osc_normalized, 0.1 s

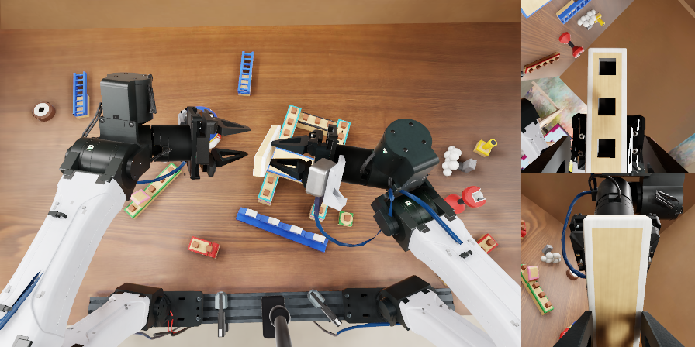R 248 0 301, 21 97 -7, 71 -10 70, 31. L 275 52 282, 13 -95 -30, 72 -12 68, 43. Camera 61 29 780, 30 -1 -95, -2 -100 0

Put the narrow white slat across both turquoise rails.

[0.000, 0.000, 0.000, 0.000, 0.000, 0.000, 1.00, 0.014, 0.026, -0.010, 0.022, -0.026, 0.021, 0.06]
